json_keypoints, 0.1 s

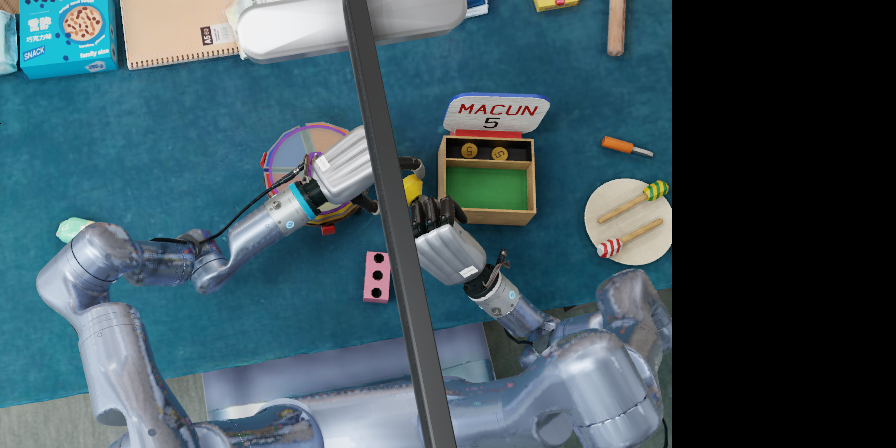R 318 -114 204, 89 31 -35, 6 68 73, 55, tips -12 94 129, -22 136 148, -29 85 92, -45 83 82, -60 78 70. L 333 -109 200, -27 -73 -62, 46 -67 58, 51, tips -1 87 124, 15 129 146, 19 66 66, 34 65 59, 50 71 53. Camera -5 43 1221, 28 -4 -96, -15 -99 0
{"right": {"points": [211.6, -151.0, 245.7, 315.7, -139.8, 176.1, 319.9, -88.8, 231.0], "thumb": [-11.7, 93.8, 129.2], "index": [-22.3, 136.4, 147.8], "middle": [-29.5, 84.8, 92.0], "ring": [-45.0, 82.8, 82.1], "little": [-60.0, 77.9, 70.3]}, "left": {"points": [366.1, -20.9, 274.9, 349.4, -132.3, 220.4, 316.8, -85.0, 179.5], "thumb": [-1.1, 87.5, 123.7], "index": [15.1, 128.7, 145.8], "middle": [18.7, 65.5, 66.3], "ring": [33.8, 65.5, 59.1], "little": [49.9, 71.2, 53.2]}}

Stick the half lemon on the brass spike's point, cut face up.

{"right": {"points": [207.1, -152.7, 247.6, 311.1, -144.2, 175.4, 315.8, -88.2, 235.6], "thumb": [-11.6, 94.2, 128.8], "index": [-22.3, 135.8, 147.8]}, "left": {"points": [366.0, -20.6, 274.9, 345.8, -126.9, 216.1, 320.2, -89.9, 184.0], "thumb": [-1.0, 86.9, 124.4], "index": [15.1, 129.0, 145.9]}}
